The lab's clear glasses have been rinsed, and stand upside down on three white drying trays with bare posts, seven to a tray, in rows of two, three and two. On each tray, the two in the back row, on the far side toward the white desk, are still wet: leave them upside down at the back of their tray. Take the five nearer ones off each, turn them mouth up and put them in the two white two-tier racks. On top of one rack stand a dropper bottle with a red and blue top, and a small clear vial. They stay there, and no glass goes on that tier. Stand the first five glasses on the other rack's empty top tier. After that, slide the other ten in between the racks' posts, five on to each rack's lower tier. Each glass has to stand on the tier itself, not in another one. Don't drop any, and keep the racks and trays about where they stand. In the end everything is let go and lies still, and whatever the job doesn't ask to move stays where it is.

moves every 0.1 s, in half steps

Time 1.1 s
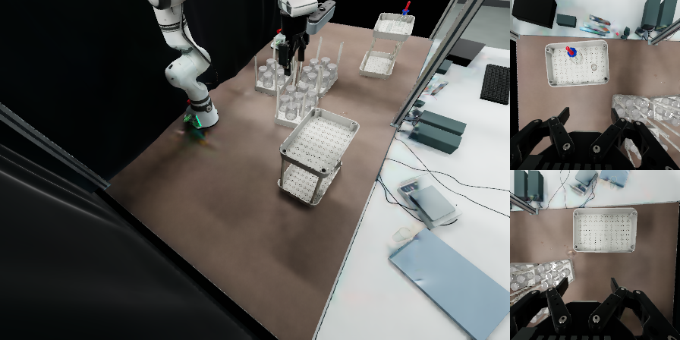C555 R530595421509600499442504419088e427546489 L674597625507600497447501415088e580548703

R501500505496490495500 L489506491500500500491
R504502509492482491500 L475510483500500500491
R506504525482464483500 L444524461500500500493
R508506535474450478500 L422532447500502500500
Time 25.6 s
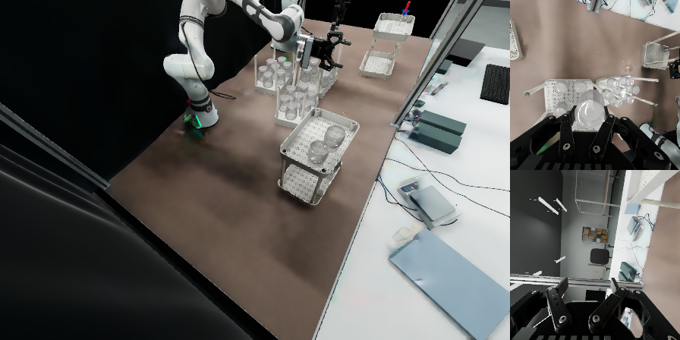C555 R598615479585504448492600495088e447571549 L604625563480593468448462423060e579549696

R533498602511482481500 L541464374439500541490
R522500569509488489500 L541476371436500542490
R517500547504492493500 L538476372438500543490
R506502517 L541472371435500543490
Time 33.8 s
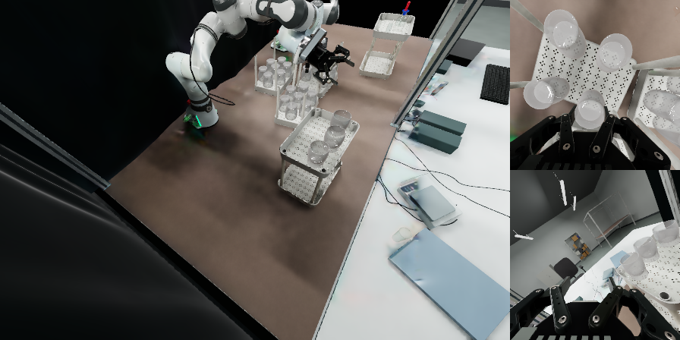C555 R586614442565517426436564458082e466591551 L578687582500600500475500403060e590558684

R539502627544482452507 L499404502
R540512625541480450506 L501376503
R540518625539480449500e434438506 L500366504
R539514624540480451500e441434491 L500362500
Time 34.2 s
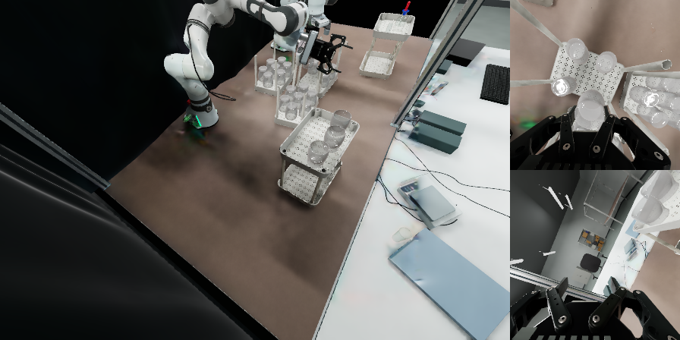C555 R595616469580509441471593476088e453581555 L578662582501600499475499403060e577550693

R536504621541480457500 L502362497498502503490
R534494601534480466500 L512368479489504507490
R531498590528482472500 L523374465482504511490
R519502559518488481500 L539394442469506517490
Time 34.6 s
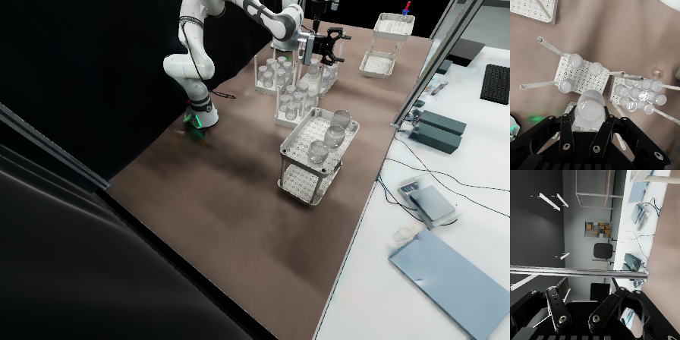C555 R601614489588501452497600496088e446573552 L581635575496599489473488404060e564546699

R512502539511492490500 L545408422462508522490
R505502515505496496500 L563438405449510524490
R502500508 L561456392444512525490
R501502505 L566474383436512530490
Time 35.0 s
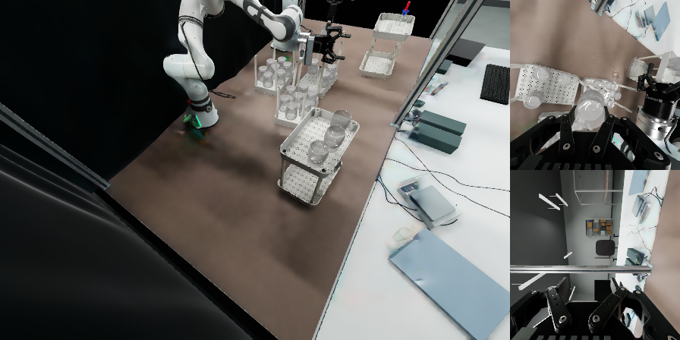C555 R602614492589499454500600499088e446572551 L594623555479587455472450418060e574548698

R501504505 L567482384436512530490
R501502505 L568480383435512529490
R501502505 L565476380435512529490
R502502504 L568472380435512529490
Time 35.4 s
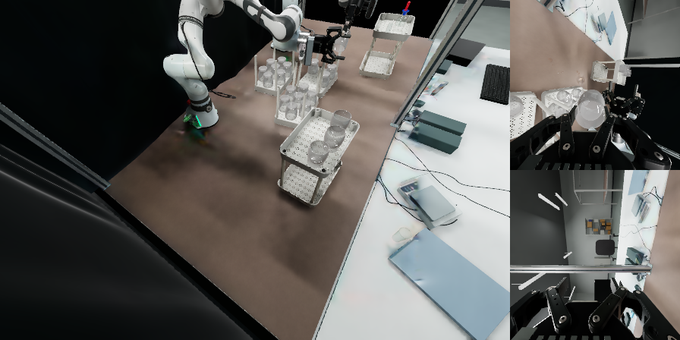C555 R602614492589499455500600499088e446572551 L608620532459552425481415451060e603563691

L571472382435512529490
L566472386440512528490
L563470388444510525490
L540470400458506517490
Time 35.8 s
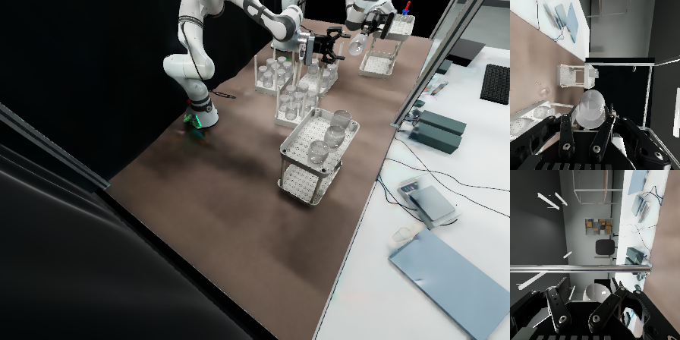C555 R602615492589499455500600499088e446572551 L621618510447511416496401490060e624594678

L521476413470504512490
L494480439485502505490
L494484459494500503490
L501492487
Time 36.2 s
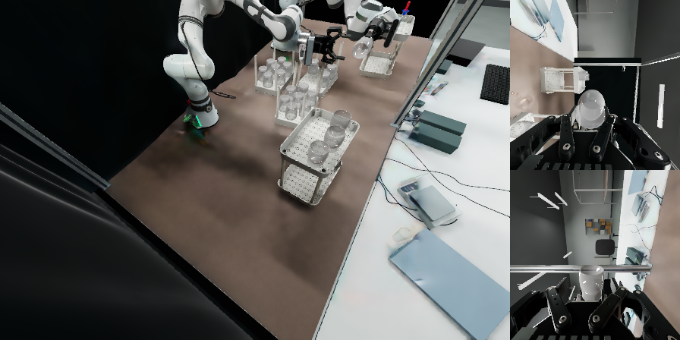C555 R602615492589499455500600499088e446572551 L620616498446501416500400499060e619605665

L505492499
L507496504
L503496502
L503494502
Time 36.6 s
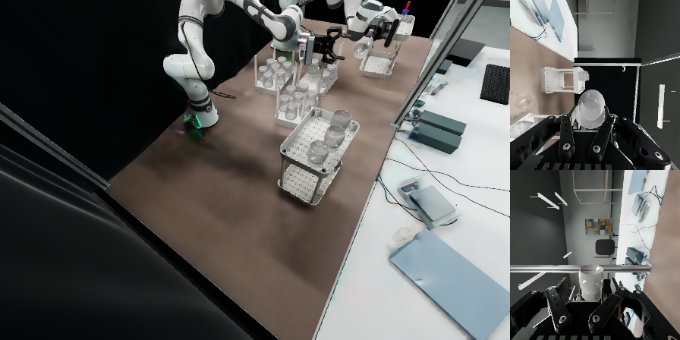C555 R602615492589499455500600499088e446572551 L620616498446501416500400499060e619606665

L503494502
L503494502
hold
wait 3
R513498494
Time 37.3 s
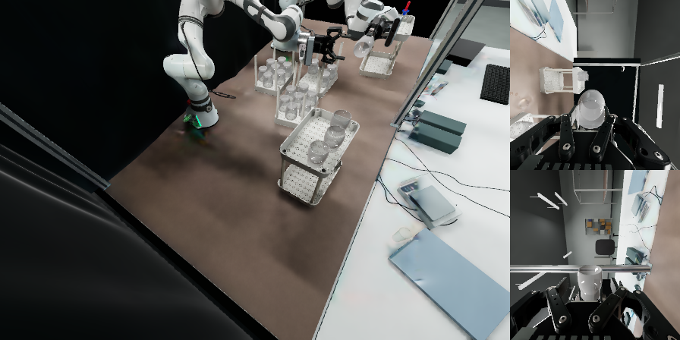C555 R603615492589499455500600499088e447572551 L621615498446500416500400500060e619605665

R528498488
R555498474
R570498467
R563498472
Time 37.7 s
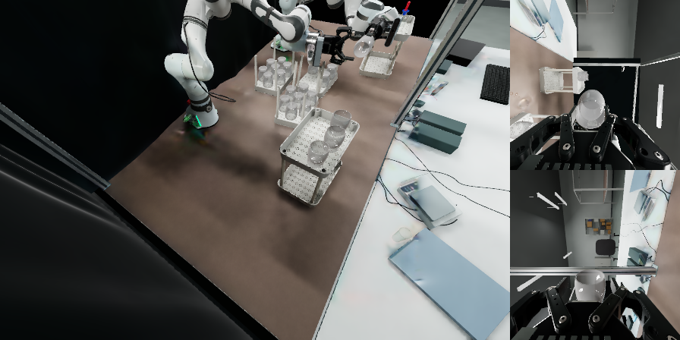C555 R613614487589499455501600500088e455574547 L621615498446500416500400500060e619606665

R546500485
R519500499499500502460
R506502501500500500460
R501502498500500500460
